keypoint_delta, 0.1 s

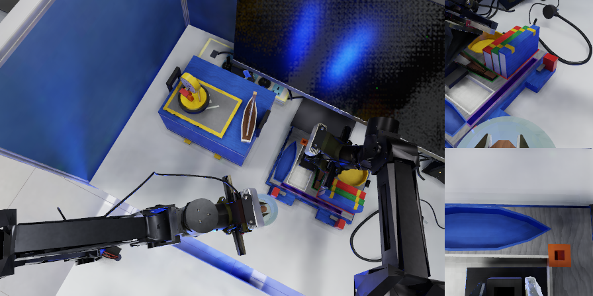R 238 751 196, -54 80 25, 42 0 91, 22. L 90 677 51, 91 37 18, 19 1 -98, 15. Camera 828, 0 96 28, 100 0 0

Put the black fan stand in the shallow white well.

R500500500505500510495500489 L500506499496500515501501485
